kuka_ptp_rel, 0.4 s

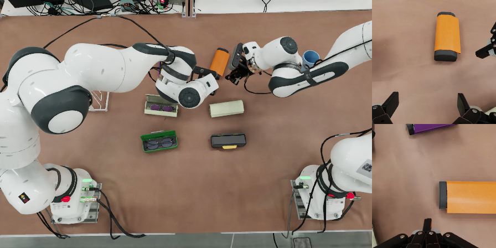R joints -29 41 51 -130 -59 173 -3, 493 -173 83, 19 46 -87, 94 -33 3, 0. L joints -49 32 -7 -110 77 154 -103, 435 -38 106, 59 -18 -79, -32 -95 -1, 89. Camera -97 36 1024, 35 0 -94, -1 -100 -1

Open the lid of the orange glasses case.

R: PTP_REL {A1 -1.54, A2 3.86, A3 -0.23, A4 4.38, A5 2.30, A6 -1.88, A7 -3.57}
L: PTP_REL {A1 1.67, A2 6.93, A3 -0.62, A4 9.02, A5 -4.23, A6 0.18, A7 7.37}
L: GRIP(88.4)
